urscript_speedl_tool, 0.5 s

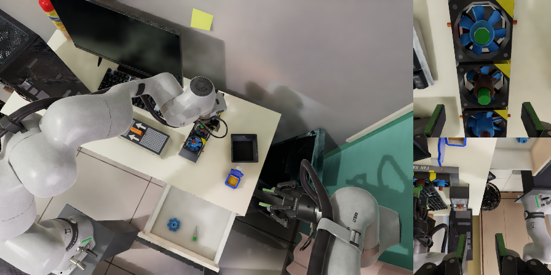R 190 861 59, -76 61 25, -30 1 -95, 34. L -16 1053 367, -2 100 -1, 89 1 -45, 85. Camera 1147, 1 96 29, 100 -1 0

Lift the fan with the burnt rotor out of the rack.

speedl(in_tool([-0.001, -0.001, 0.000, 0.01, 0.00, -0.01]), a=5) # right
rq_move(155) # right
speedl(in_tool([0.001, -0.001, 0.063, 0.00, 0.00, 0.01]), a=5) # left
rq_move(1) # left
